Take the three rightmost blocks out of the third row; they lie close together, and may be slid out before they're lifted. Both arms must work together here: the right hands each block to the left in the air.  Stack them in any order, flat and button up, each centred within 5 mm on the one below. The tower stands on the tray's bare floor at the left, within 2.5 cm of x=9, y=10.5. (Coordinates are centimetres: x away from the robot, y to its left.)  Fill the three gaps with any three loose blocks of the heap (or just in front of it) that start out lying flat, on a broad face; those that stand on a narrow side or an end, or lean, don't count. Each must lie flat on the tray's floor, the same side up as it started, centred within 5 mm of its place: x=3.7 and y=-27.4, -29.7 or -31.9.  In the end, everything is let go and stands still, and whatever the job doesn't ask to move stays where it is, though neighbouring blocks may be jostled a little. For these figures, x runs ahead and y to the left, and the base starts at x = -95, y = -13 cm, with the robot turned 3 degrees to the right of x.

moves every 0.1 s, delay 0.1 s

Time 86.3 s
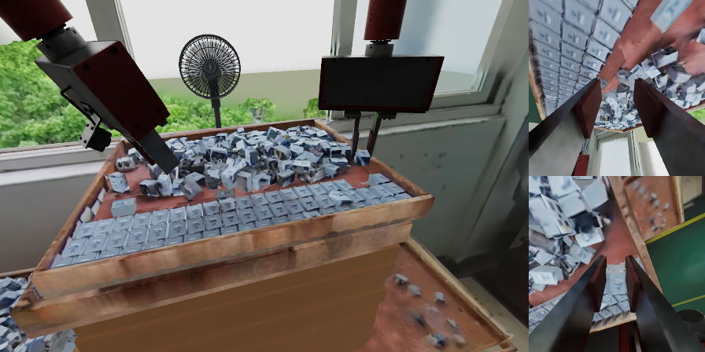C530 R539546353500600500597500476019e604482312 L461538330528591530426501567033e375483266 E486530

L503498500500497500500
L503498500
L503499500
L502499500
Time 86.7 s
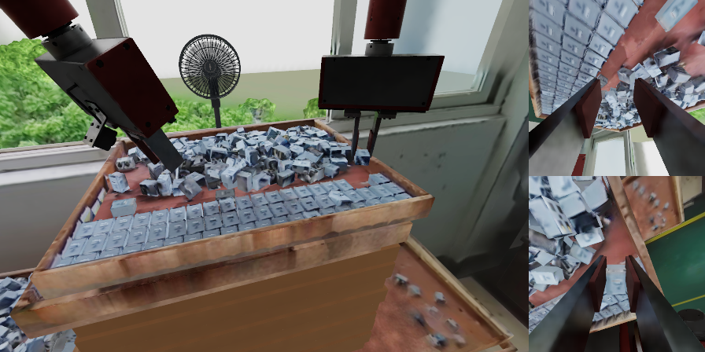C530 R539546353500600500597500476019e604482312 L463537330527591531423501564033e377482265 E486530

L503499500
L502499501
L502501501
L502502501
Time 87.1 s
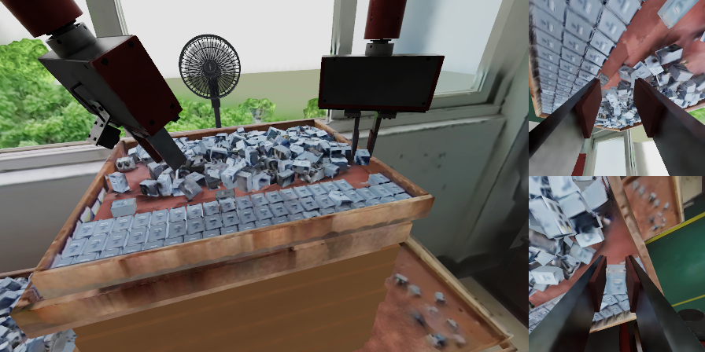C530 R539546353500600500597500476019e604482312 L464537330527591531423501564033e378482266 E486530

L502501500
L501501500
L501502501
L501502501
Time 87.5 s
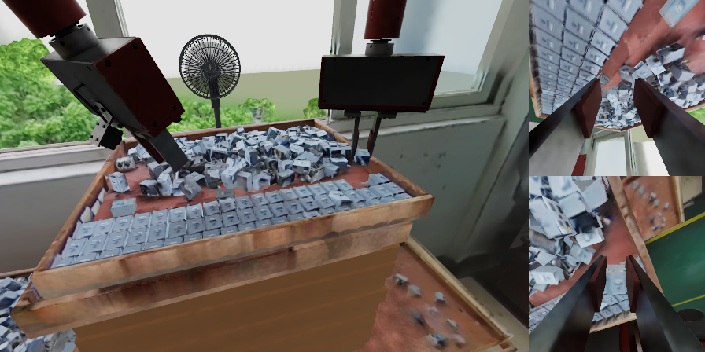C530 R539546353500600500597500476019e604482312 L464537330527591531423501564033e379482266 E486530

L501502501
L501502501
L501502501
hold
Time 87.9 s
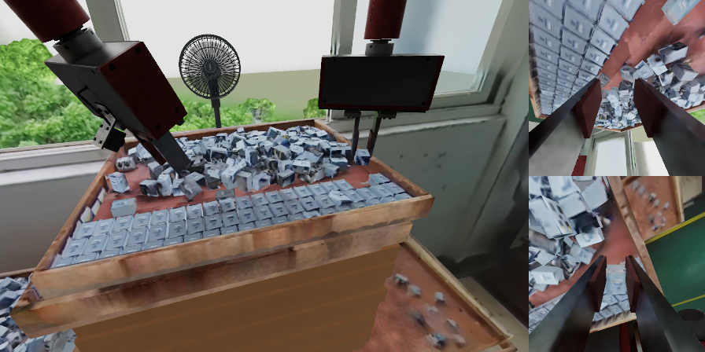C530 R539546353500600500597500476019e604482312 L465538331527591531424501564033e379482266 E486530

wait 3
R497498501e496500500
R488495503501502500490e486499501
R476491504501505499490e473498501
R464489504502507499490e460499501
